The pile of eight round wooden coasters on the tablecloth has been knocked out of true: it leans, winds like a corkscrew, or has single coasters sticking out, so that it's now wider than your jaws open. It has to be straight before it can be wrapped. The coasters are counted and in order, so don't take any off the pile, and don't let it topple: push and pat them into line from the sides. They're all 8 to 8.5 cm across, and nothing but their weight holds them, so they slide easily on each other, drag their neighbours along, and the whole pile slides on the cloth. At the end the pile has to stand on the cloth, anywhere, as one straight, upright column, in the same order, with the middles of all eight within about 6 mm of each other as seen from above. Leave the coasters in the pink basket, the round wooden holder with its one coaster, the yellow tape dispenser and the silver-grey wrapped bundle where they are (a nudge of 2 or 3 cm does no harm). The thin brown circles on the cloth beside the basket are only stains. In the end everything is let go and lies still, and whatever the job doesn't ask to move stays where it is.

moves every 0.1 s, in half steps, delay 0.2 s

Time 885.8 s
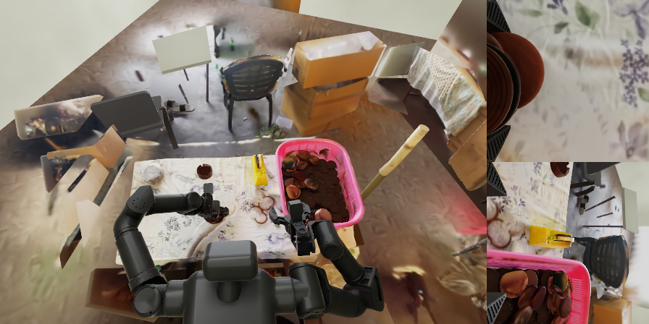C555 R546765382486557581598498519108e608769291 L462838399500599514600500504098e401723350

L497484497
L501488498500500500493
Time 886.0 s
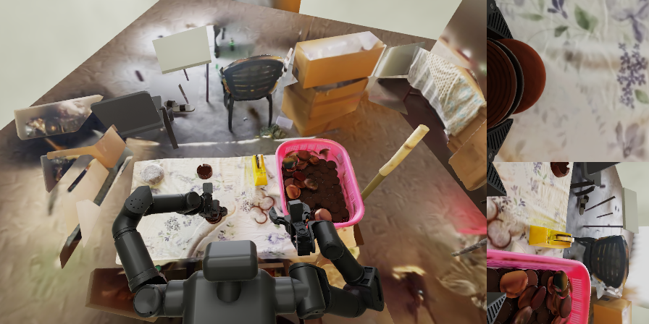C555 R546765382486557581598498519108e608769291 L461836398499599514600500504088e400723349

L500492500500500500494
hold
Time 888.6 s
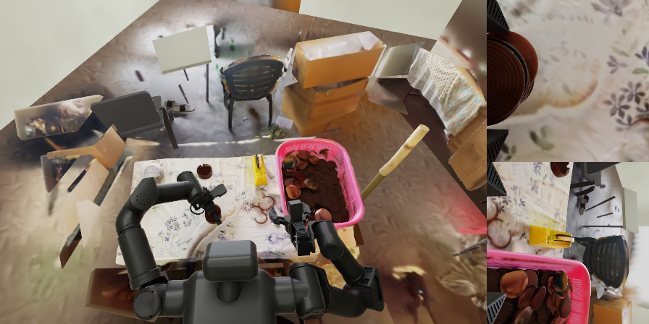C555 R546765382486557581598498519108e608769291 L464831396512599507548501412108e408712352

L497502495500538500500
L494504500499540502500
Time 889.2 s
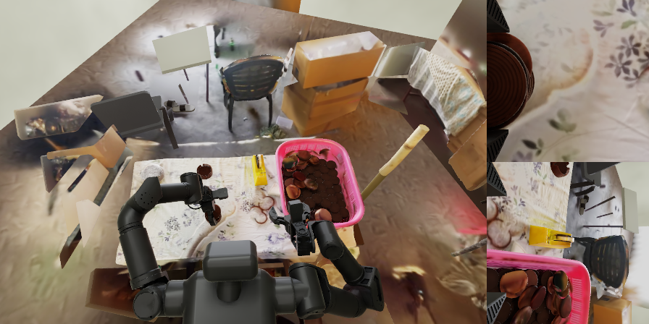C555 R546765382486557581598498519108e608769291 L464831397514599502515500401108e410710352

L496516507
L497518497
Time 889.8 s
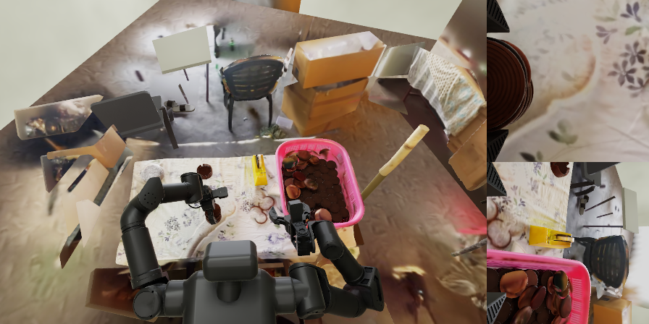C555 R546765382486557581598498519108e608769291 L464834399514599503515501401108e411713353

L498520487
L498512490497500500488
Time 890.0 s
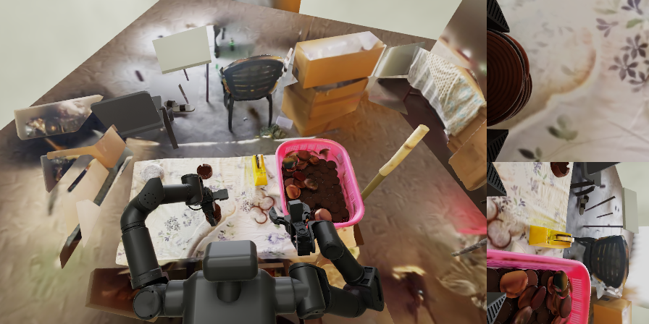C555 R546765382486557581598498519108e608769291 L464836397514599503515501401108e411713353

L497508492497500500488
L497500495499500502479
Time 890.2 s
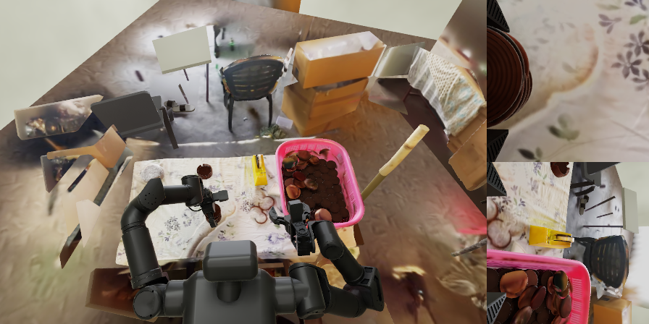C555 R546765382486557581598498519108e608769291 L464837397514599503515501401107e411714353

L495494496500500500484
L497488497500502500490e487498497
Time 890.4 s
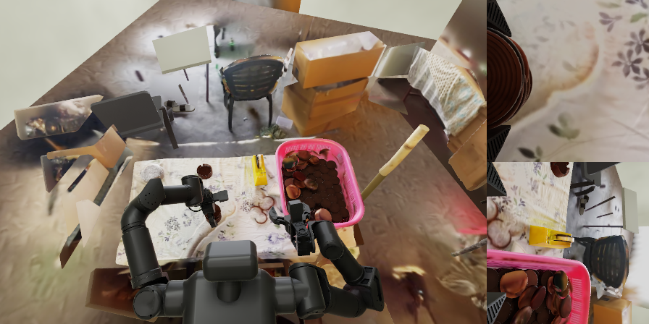C555 R546765382486557581598498519108e608769291 L464837396514599502515500401098e411714353

L497486497e488496495
L503490497498500499494
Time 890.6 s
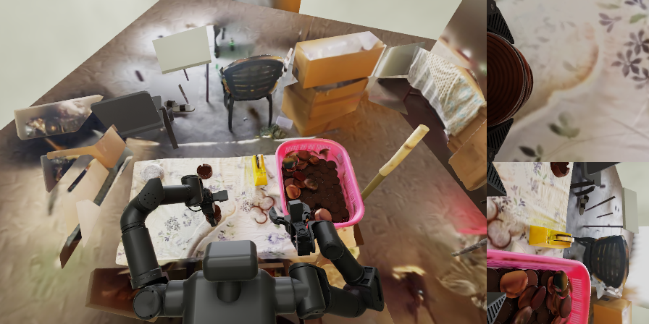C555 R546765382486557581598498519108e608769291 L463836396514599503515501401087e410714353

L503496497498500499495
hold
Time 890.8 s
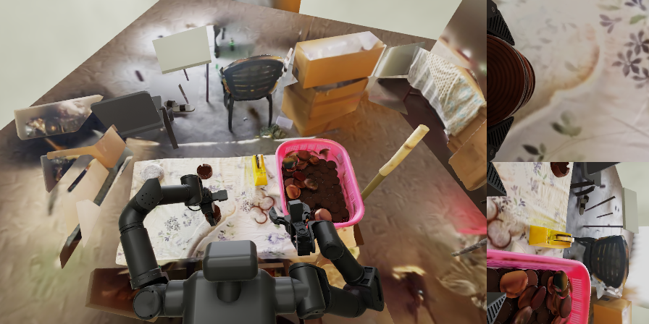C555 R546765382486557581598498519108e608769291 L463835396514599503515501401085e409713352

hold
hold
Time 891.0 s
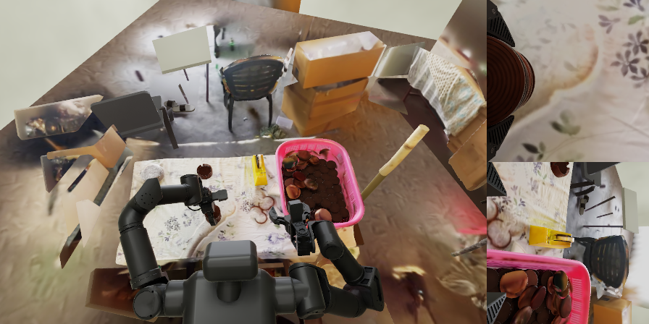C555 R546765382486557581598498519108e608769291 L463835396514599502515500401083e409713352

hold
L501504498500500500514
L501508498500500500514
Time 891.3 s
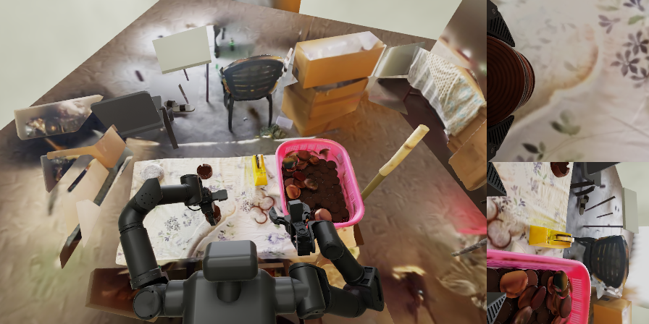C555 R546765382486557581598498519108e608769291 L463835396514599502515500401083e409713352

L491482498501500496522
L479452500502500491516
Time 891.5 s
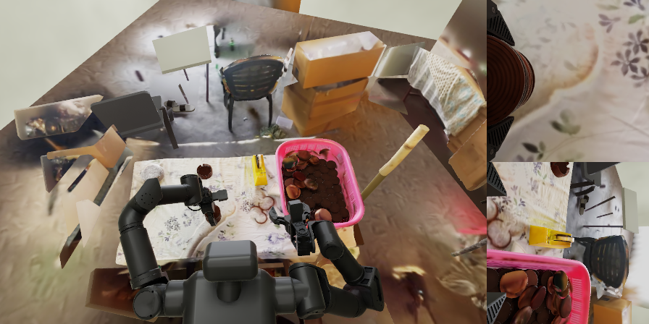C555 R546765382486557581598498519108e608769291 L463835396514599502515500401088e409713352

L462422499504500483510
L454408495504500474500
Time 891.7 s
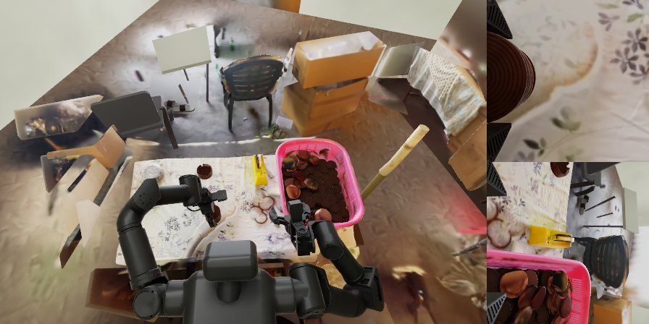C555 R546765382486557581598498519108e608769291 L462832395516599502515500401100e406712351

L444408494505498470500
L443414493507498467500
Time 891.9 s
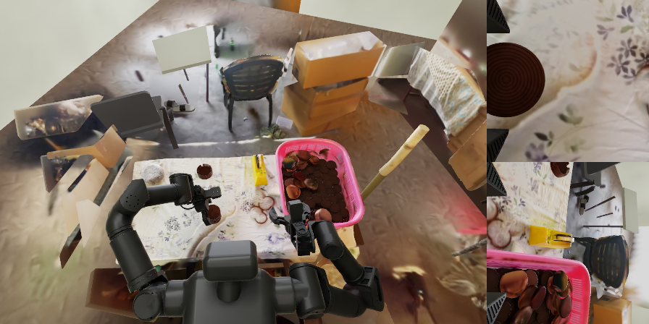C555 R546765382486557581598498519108e608769291 L459824395524597503514500401107e397708346

L444428492505500470500
L447438491503500471500
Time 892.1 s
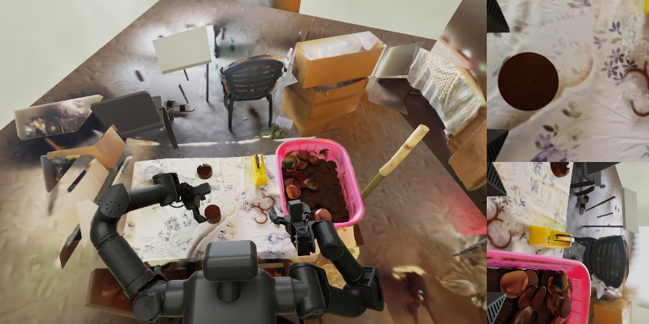C555 R546765382486557581598498519108e608769291 L453814395535593505514500401108e386706338

L469466497503498484500
L487494500e493494489
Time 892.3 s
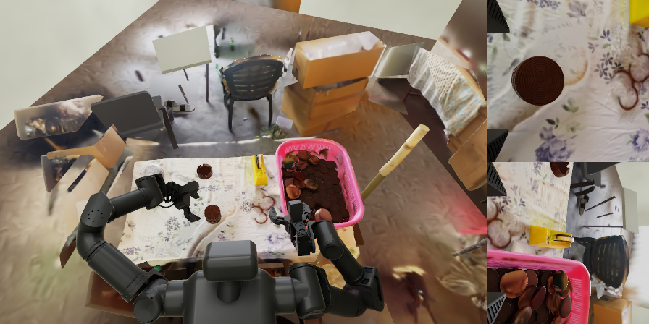C555 R546765382486557581598498519108e608769291 L448807393546589506514500401108e378706330

Le506490505
hold
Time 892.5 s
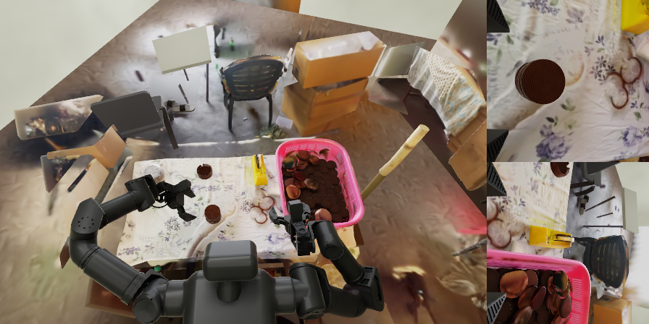C555 R546765382486557581598498519108e608769291 L445804393550586507515500401108e374707325

hold
hold
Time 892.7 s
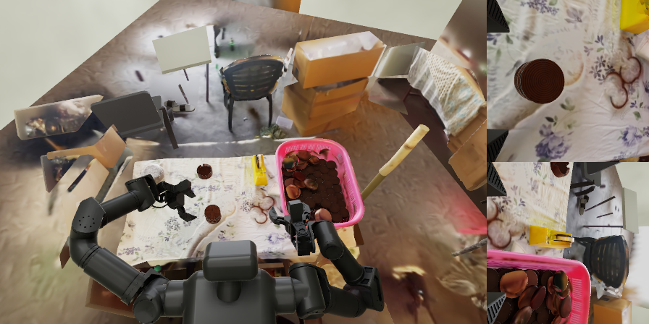C555 R546765382486557581598498519108e608769291 L445804393550587507515500401108e375706326

hold
hold
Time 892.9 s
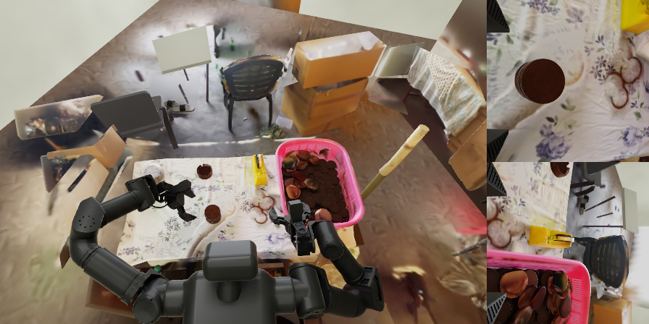C555 R546765382486557581598498519108e608769291 L445804393549587508515500401108e375706326

hold
hold
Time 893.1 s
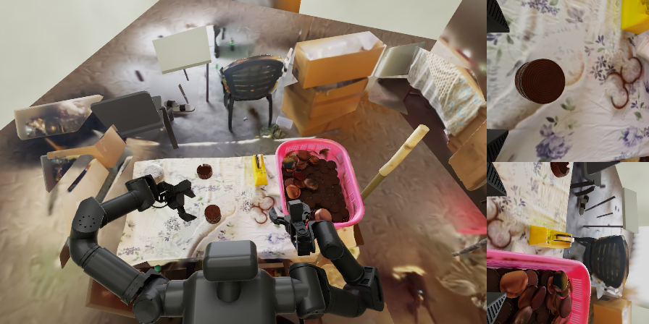C555 R546765382486557581598498519108e608769291 L445804393549587508515500401108e375706326

hold
hold
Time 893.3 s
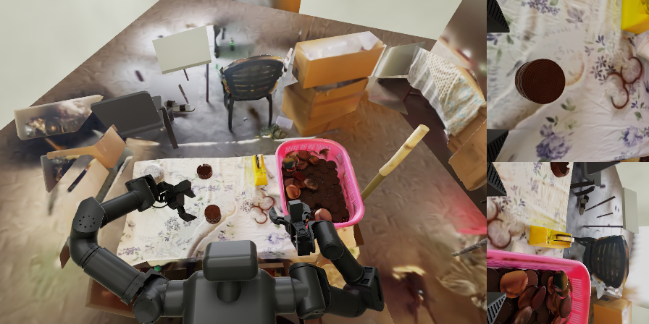C555 R546765382486557581598498519108e608769291 L445804393549587508515500401108e375706326

hold
hold
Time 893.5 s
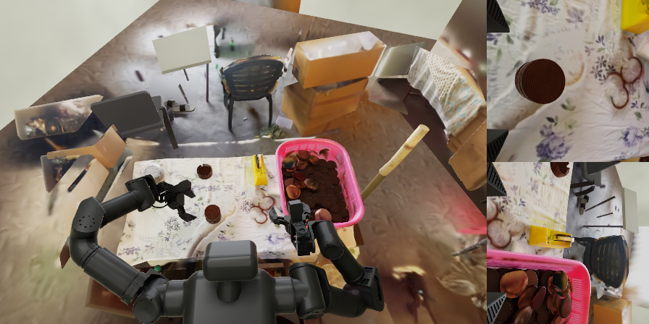C555 R546765382486557581598498519108e608769291 L445804393549587508515500401108e375706326

hold
hold
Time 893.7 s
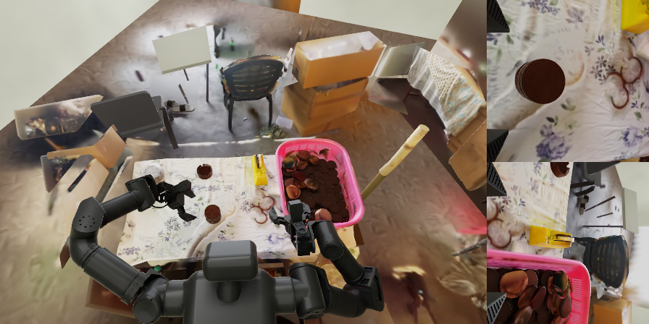C555 R546765382486557581598498519108e608769291 L445804393549587508515500401108e375706326

hold
hold
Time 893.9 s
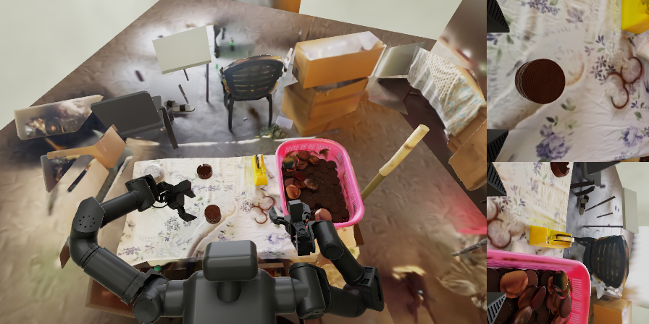C555 R546765382486557581598498519108e608769291 L445804393549587508515500401108e375706326

done
